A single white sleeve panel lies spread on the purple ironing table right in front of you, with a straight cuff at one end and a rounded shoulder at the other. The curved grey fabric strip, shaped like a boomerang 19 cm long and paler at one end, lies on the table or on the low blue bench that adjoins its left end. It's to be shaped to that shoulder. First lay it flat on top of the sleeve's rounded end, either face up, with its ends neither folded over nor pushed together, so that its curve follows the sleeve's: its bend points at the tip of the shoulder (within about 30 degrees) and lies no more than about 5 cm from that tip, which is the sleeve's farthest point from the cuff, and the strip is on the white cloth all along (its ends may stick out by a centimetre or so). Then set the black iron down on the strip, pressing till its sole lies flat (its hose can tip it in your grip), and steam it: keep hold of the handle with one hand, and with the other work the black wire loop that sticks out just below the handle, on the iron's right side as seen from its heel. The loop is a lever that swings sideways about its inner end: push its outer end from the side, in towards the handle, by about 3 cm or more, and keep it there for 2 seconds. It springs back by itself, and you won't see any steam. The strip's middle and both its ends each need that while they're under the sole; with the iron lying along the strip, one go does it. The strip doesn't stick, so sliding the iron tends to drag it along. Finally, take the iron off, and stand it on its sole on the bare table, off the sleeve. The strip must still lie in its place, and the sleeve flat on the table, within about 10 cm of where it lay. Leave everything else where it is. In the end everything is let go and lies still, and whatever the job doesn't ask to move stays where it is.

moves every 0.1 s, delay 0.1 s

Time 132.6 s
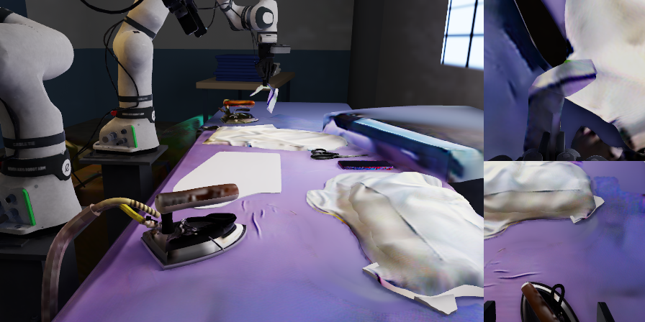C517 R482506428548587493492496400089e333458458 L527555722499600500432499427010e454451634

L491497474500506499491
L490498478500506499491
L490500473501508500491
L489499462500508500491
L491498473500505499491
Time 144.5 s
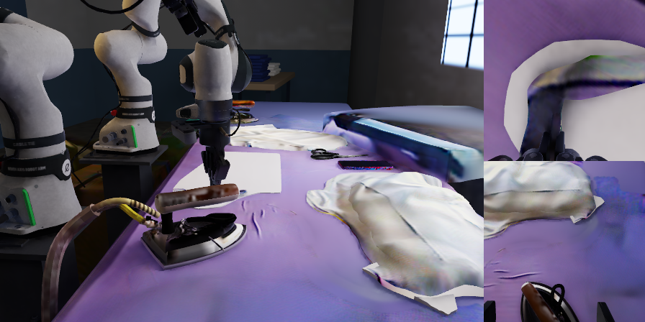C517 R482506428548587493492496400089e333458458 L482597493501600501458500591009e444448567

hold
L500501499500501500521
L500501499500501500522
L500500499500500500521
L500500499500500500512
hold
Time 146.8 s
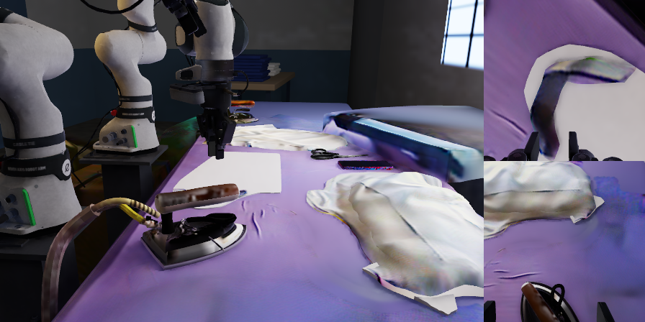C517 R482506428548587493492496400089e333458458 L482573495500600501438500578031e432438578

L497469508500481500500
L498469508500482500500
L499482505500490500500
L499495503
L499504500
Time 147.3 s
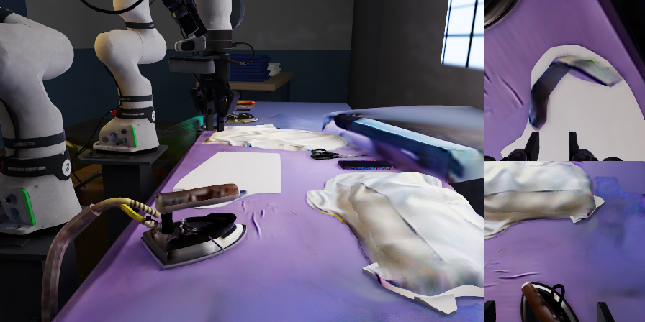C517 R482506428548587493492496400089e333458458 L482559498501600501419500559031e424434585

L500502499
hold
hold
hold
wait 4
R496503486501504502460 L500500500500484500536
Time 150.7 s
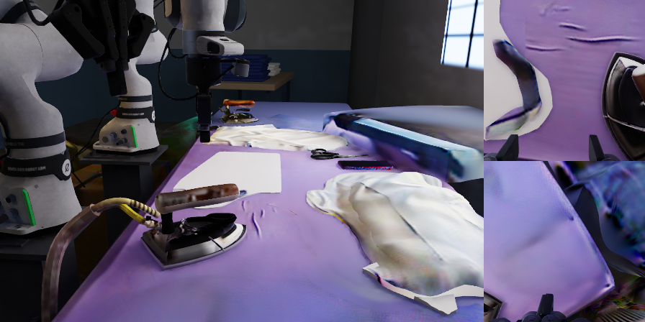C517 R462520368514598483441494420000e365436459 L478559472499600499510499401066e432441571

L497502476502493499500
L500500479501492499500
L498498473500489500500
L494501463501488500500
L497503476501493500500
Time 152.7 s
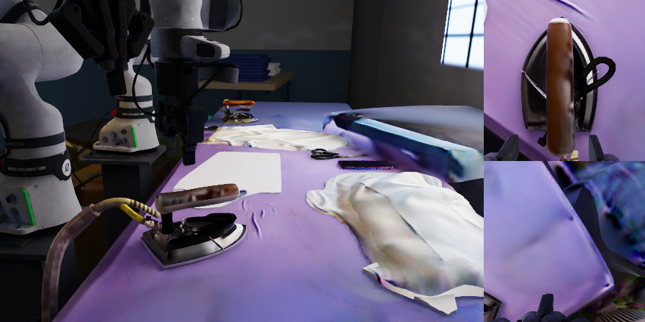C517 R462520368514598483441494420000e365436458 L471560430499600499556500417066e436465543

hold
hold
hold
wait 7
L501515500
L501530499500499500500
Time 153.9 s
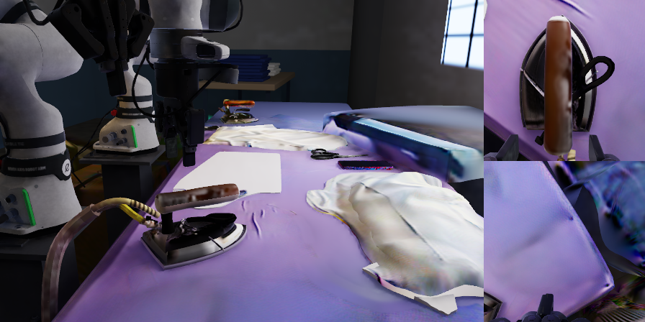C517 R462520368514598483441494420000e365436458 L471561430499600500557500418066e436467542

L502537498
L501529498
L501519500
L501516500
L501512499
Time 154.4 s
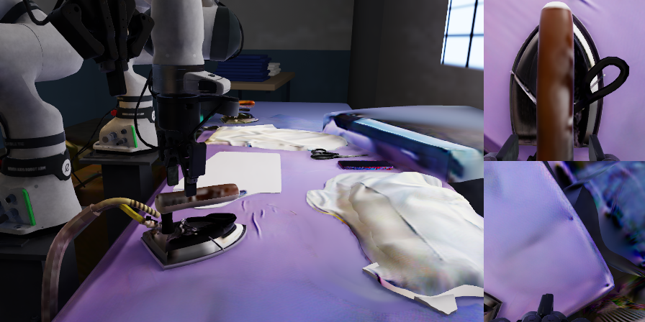C517 R462520368514598483441494420000e365436458 L471575430499600500558501418066e437472539

L501509499
L501507500
L501510500
L501510499
L500507499
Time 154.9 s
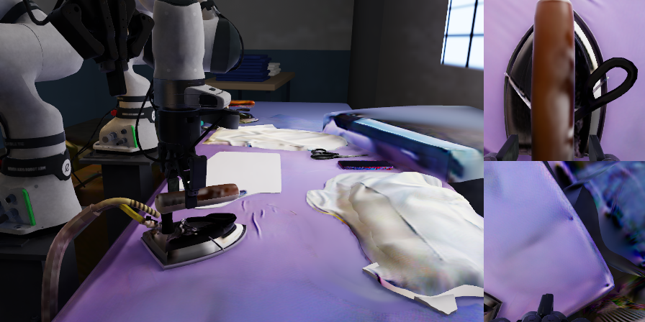C517 R462520368514598483441494420000e365436458 L471580430499600500558501418066e438474538

L501506500
L501507500
L501507500
L501503499
hold
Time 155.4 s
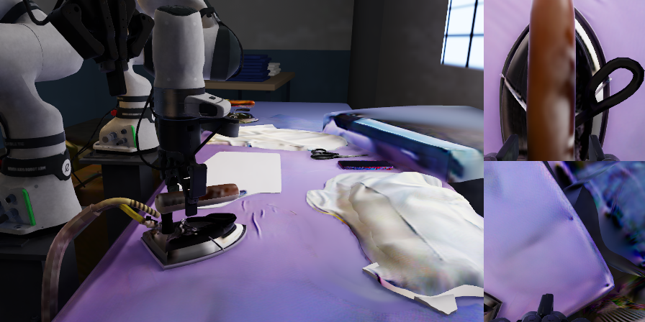C517 R462520368514598483441494420000e365436458 L471584430499600500558501418066e438475538

hold
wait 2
L500500500500499499460
L500500500500499499460
L500500500500500500460
L500500501500500500460
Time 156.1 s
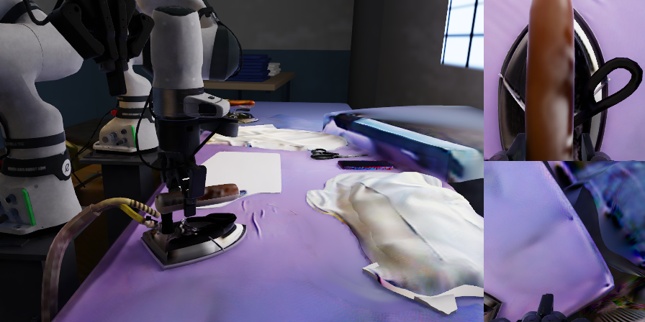C517 R462520368514598483441494420000e365436458 L471584429500600500558500419049e438475537

L500500501500500500460
L501500500500500500461
L501500500500500500461
L501500500500500500461
L501500500
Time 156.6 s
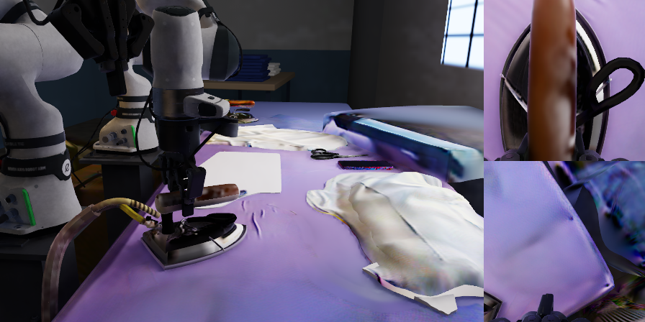C517 R462520368514598483441494420000e365436458 L471584430499600500558500419040e438474538

L501500500
L501500500
L501500500
L501500500
L501500500
L500500500
L500500499
hold
L500486502
L500472504
L499461513
L497456519500502500490
L494471529500504501490
L495487535500506501490
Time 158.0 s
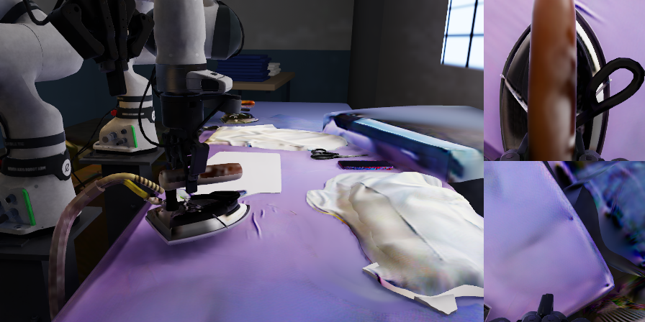C517 R462520368514598483441494420000e365436458 L473573436500600501556500417040e437466543

L496494528499505501490
L496491527498504500490
L495488528498505500490
L494490528499504500490
R511505510504495501500 L496492528500504501490
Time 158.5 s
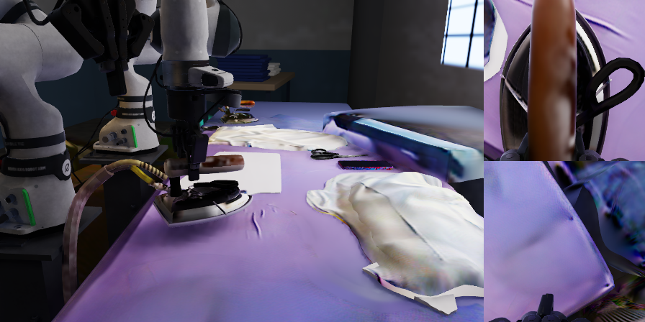C517 R462520368514598483441494420000e366435458 L472573452500600501549501413040e436455553

R522510519507490501500 L497492525499505500490
R526511519507490501500 L496491526499504500490
R522511517507491501500 L495492532499504500490
R521512521508490501500 L495492531499505501490
R521510519507491501500 L496492527499505500490
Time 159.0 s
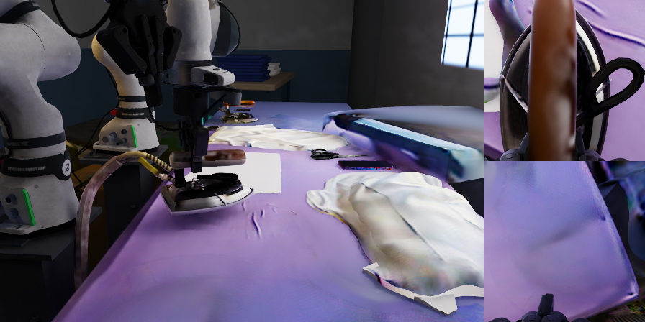C517 R472526378513599496454502411000e371433452 L473574467500600501542501409040e434447562

R520511519507491501500 L496492529500505500490
R519513522508489501500 L496492529499505500490
R516512519507491501500 L496493528499504500490
R516513519506491501500 L497495528499505500490
R515514523508489501500 L496496524499505500490
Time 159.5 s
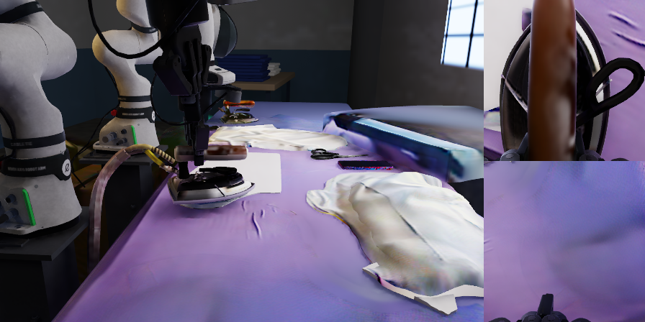C517 R482532388510599510470513405000e381431446 L473575482499600501534501406040e431441570

R513512521507491500500 L496496521499504500490
R512513519507491500500 L496498523500504500490
R511515523508489500500 L496498522500504500490
R510515521507491501500 L496498519500503500490
R510516519506492501500 L496495510
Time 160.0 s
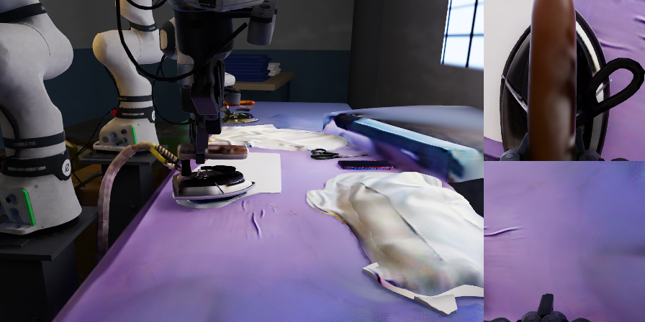C517 R489540401505597525488525404000e390431443 L473577494499600501527501404040e429438575

R507515524508490501500 L497492499
R505514522507491501500 L497492497
R506516521506491501500 L497493499
R504517525508490501500 L497493499
R503516523507492501500 L497493499
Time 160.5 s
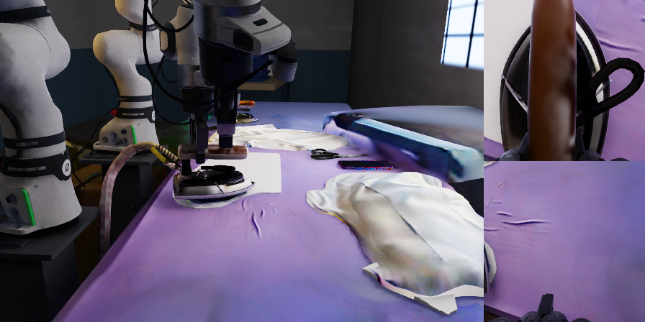C517 R492548413497593536504536407000e402431442 L473578495500600500526501404040e428437576

R503518520506492501500 L497494500
R500517524507490500500 L498496500
R499518524507491501500
R499520523507491501500
R498517524507491500500
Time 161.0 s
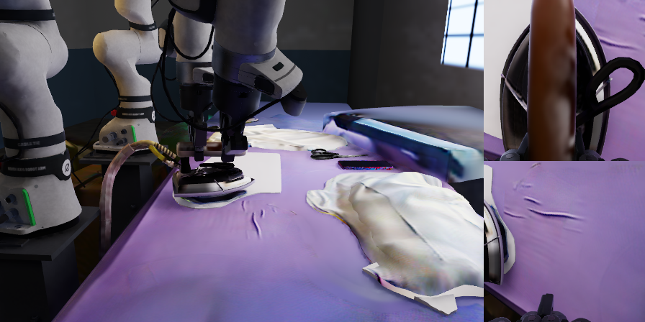C517 R492558426487588546518548414000e413433443 L472576495500600500526501404040e427437577

R498517523507492500500
R499510513503495500500
R499508509503496500500
R499507510503496500500
R499510512504496501500
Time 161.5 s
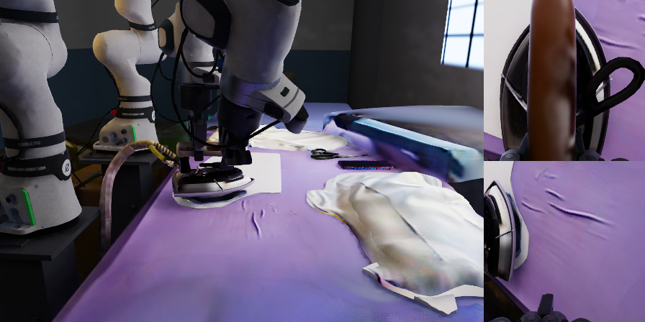C517 R491564435481583552528555421000e420434444 L472576495500600500526500403040e427437577

R500509509503496500500
R500504506502497500500
R499503505502498500500
R500504506
R500505505502498500500
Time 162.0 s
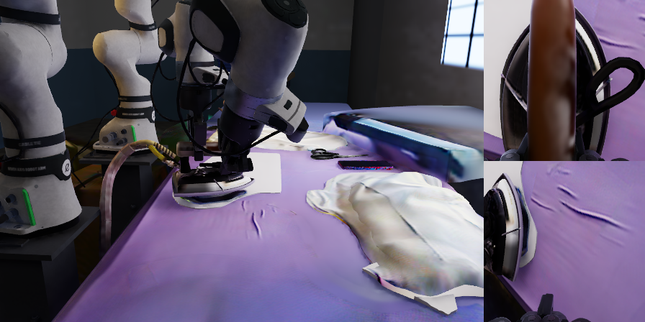C517 R490568439476581554532559425000e424436445 L472576495499600500526501403040e427437577

R500505505502497499500
R500504504
R500502501
hold
hold
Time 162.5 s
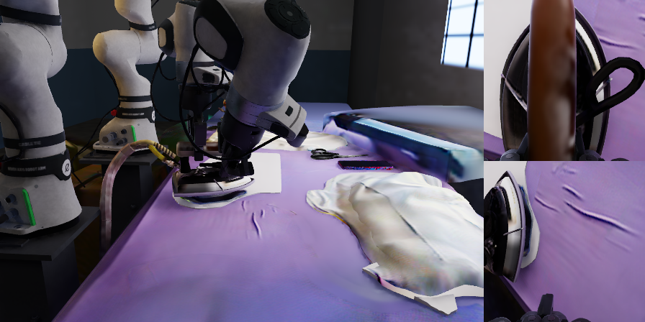C517 R490570441475580555534560428000e426437445 L472576495499600500526501403040e427437577

hold
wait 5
R497507514502500501500 L500507500
R494513527503500502500 L500513500
R495514525 L500514500500501500490
R497514522502500501500 L499512500
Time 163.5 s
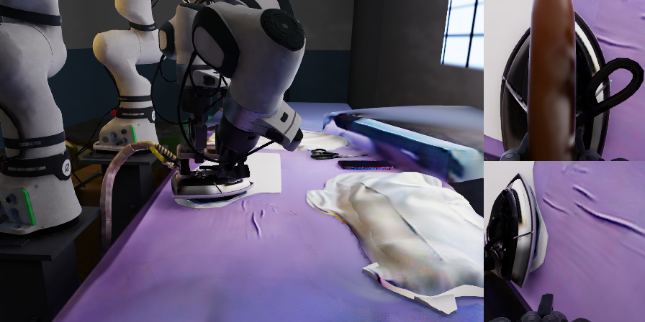C517 R488573448474578557533563429000e427437446 L472578495499600501526501403040e428437576

R496513525504501502500 L499508500
R495513522503500502500 L499508501
R497514522502499501500 L498511501
R497511522503500501500 L498513501
R495513523 L498514501
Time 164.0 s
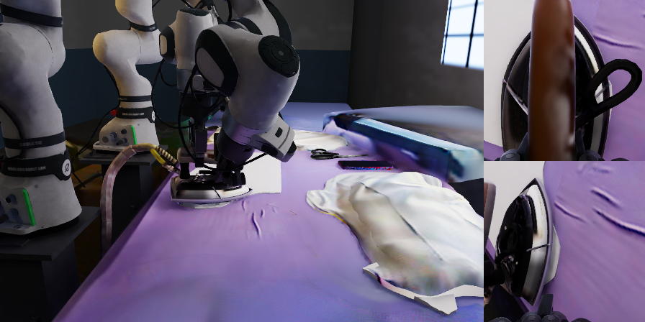C517 R486578459472574561531567433000e431439449 L472580495500600500525500403040e429438575

R498509512 L498513501
R499505510501500500500 L499510502
R498504510 L499509502
R497507512502500501500 L499509502
R499507510 L499509502
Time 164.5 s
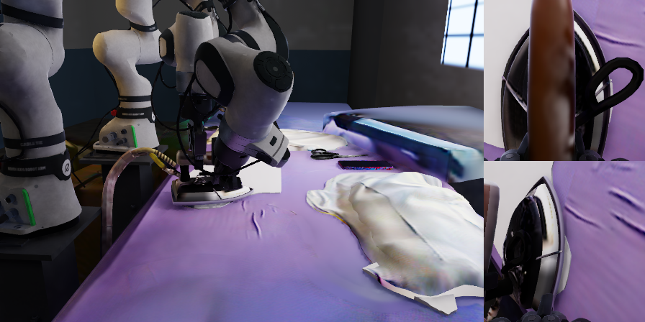C517 R484582467472572563531569434000e433440450 L472581495500600500525500403040e430439575

R500505507 L499509502
R500503506501500501500 L499508502
R499504507 L499508502
R499505507 L499508502
R500504506 L499507502
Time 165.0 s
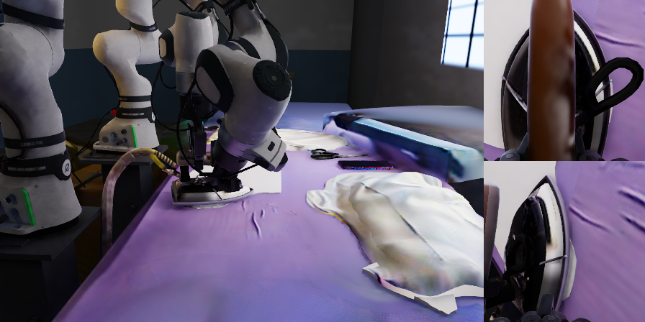C517 R484585470471571564529570435000e435441451 L472582495500600500525500403040e430439574

R500502504 L499507502
L499507502
L500507502
L500507502
L500507502
L500507502
L500507502
L500507502
L500507502
L500507502
L500507502
L500507502
L500507502
R504500511 L500507502
R508500523 L500507502
R506501518 L500507502
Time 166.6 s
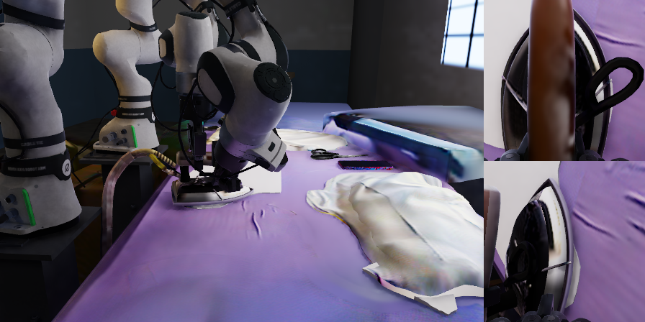C517 R485585474471571564529571436000e435441452 L472582495500600500525500403040e430439574

R504501514 L500507502
R504499512501500500500 L500507502
R506499518 L500507502
R504500512 L500507502
R503500507 L500507502
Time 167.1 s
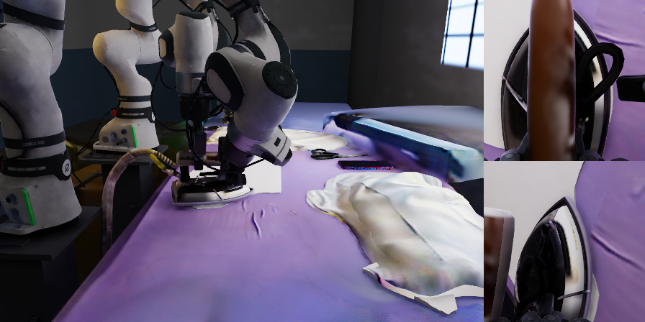C517 R487585483470571564530571436000e437442455 L472582495500600500525500403040e430439574

R502499506 L500507502
R503499509 L500507502
R503500509 L500507502
R503500508 L500507502
R503500507 L500507502
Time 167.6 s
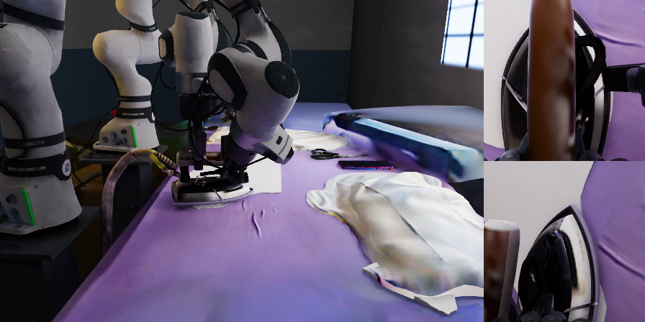C517 R489585486470571564530571436000e437442456 L472582495500600500525500403040e430439574

R503500507 L500507502
R502500505 L500507502
R501500503 L500507502
L500507502
L500507502
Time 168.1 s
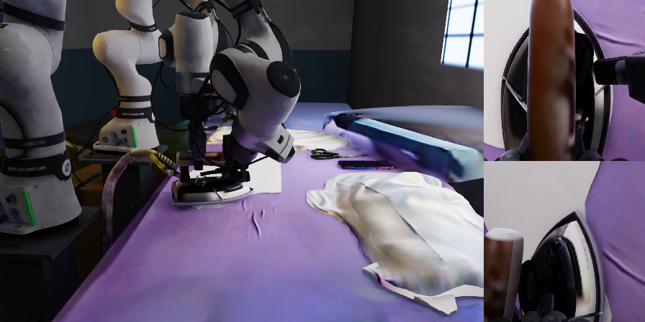C517 R489585489470571564530571436000e437442457 L472582495500600500525500403040e430439574

L500507502
L500507502
L500507502
L500507502
L500507502
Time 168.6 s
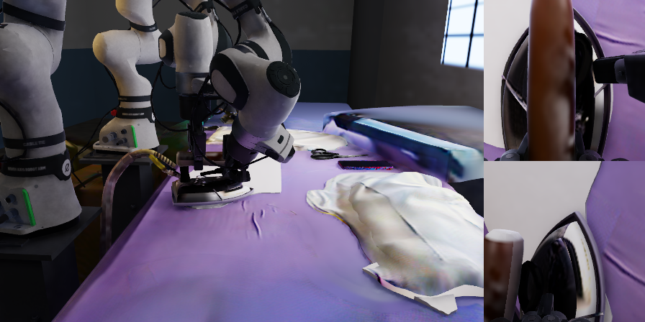C517 R490585489470571564530571436000e437442457 L472582495500600500525500403040e430439574

L500507502
L500507502
L501507502
L501507502
L501507502
L501507502
L501507502
L501506502
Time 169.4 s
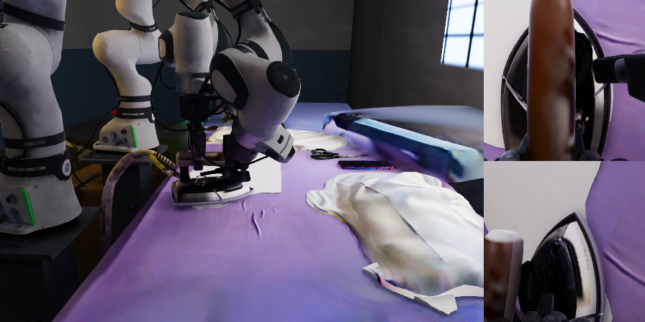C517 R490585489470571564530571436000e437442457 L471582495500600500525500403040e430439574

L501506502
L501506502
L501507502
L501507502
L501506502
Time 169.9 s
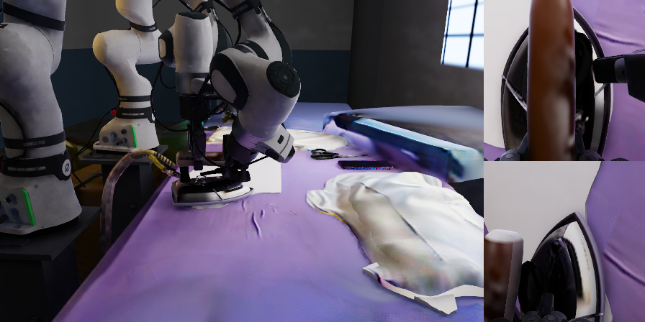C517 R490585489470571564530571436000e437442457 L471582495500600500525500403040e430439574

L501506502
L501506502
L501506502
L501506502
L501506502
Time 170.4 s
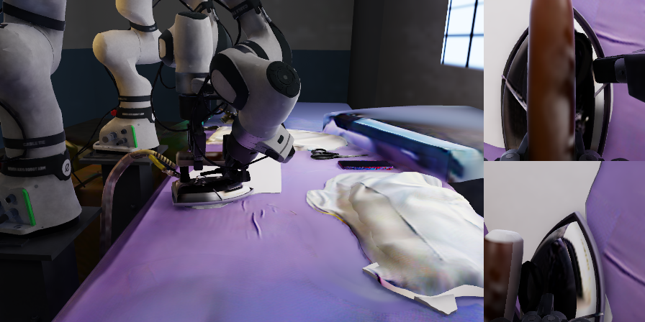C517 R490585489470571564530571436000e437442457 L471582495500600500525500403040e430439574

L501506502
L501506502
L501506502
L501506502
L501506502
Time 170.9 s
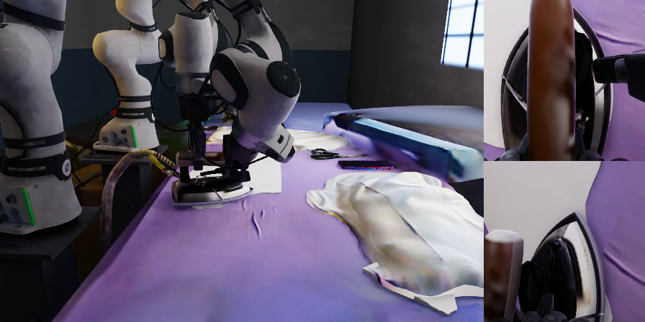C517 R490585489470571564530571436000e437442456 L471582495500600500525500403040e430439574

L501506502
L501506502
R495500485 L501506502
R490500471 L501505502
R486499462 L501504502
R491498477 L501504502
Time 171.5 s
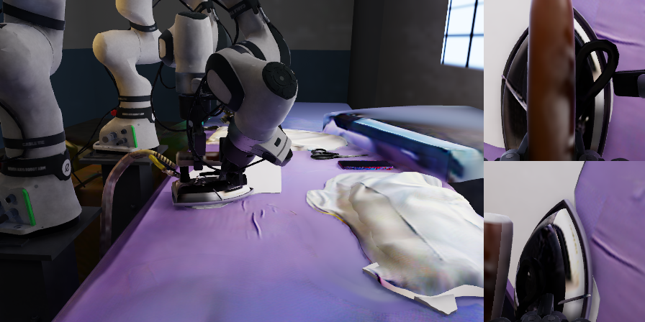C517 R487586481471571564530570435000e436442455 L471582495500600500525500403040e430439574

R496496479 L501503502
R498494472498499499500 L501501502
R497492460 L501500502
R497493475 L501500502
R500492480498499500500 L501499502
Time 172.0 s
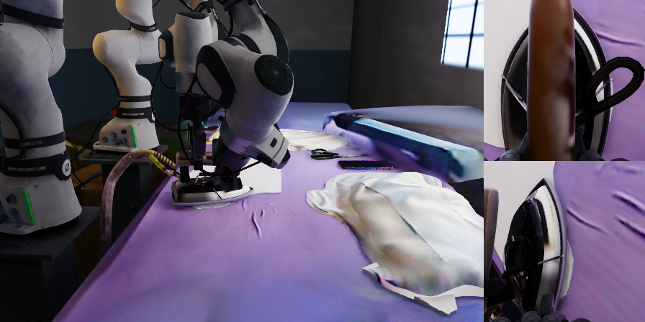C517 R485583467472572564530569435000e433440450 L471582495500600500525500403040e430439574

R506489475496498499500 L501498502
R508482465495499498500 L501496502
R503487476 L501496502
R503490479498500500500 L500493502
R505489475497499499500 L500490502
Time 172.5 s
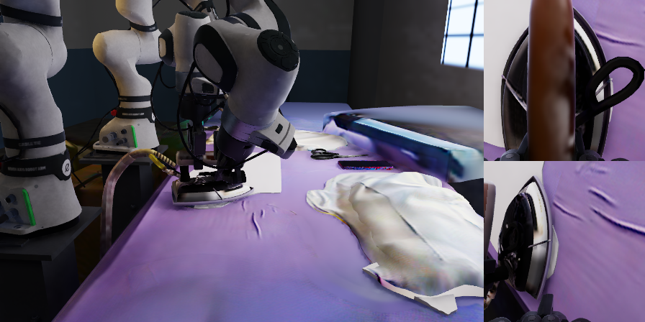C517 R487576456473576560532565432000e429438447 L472582495500600500525500403040e430438575

R507483465496500498500 L500488501
R502487477 L501488499
R502488479496502500500 L501486494
R504487474494503500500 L501484490
R506480466494505499500 L501480487
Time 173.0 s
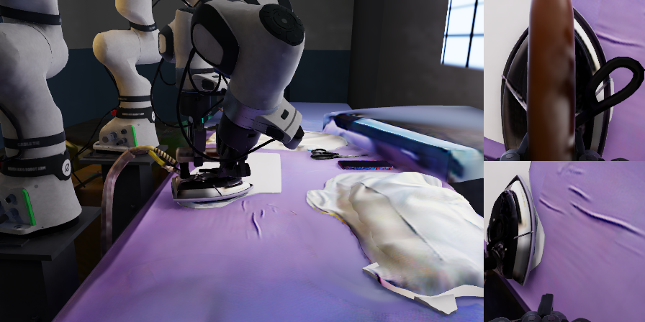C517 R490570443476580555532560427000e425436445 L471579495499600501525501403040e429438575

R503478468494507499500 L501481480500498499490
R502481469493509499500 L500484475500496500490
R503482472492509499500 L500487472500496500490
R501481471493510499500 L501490467499496500490
R502481470492510499500 L501490465500494499490
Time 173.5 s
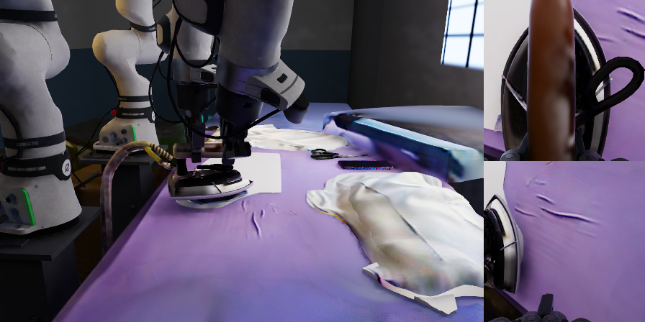C517 R492559428487587548521550416000e414433443 L471574485499600501529501404040e430440572

R502481471492510499500 L501490462500494499490
R501481472492510499500 L502491462500494500490
R500482471492510499500 L502491462499494500490
R499482471493509499500 L502491466499494500490
R496482473493509500500 L502490465500494499490
